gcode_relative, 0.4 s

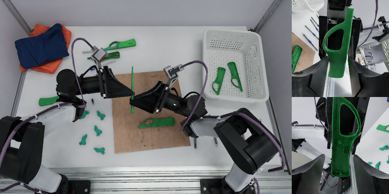R 279 35 221, 29 93 23, 53 4 -85, 56. L 302 54 230, 12 -99 5, -45 -1 89, 33. Camera 10 10 870, 39 -2 -92, -1 -100 1

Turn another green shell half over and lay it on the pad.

T1 G91 G1 X0.4 Y0.1 Z0.0 A0.1 B0.2 C-0.4 S22.7
T2 G91 G1 X0.2 Y0.9 Z-0.4 A0.1 B0.1 C0.3 S21.8
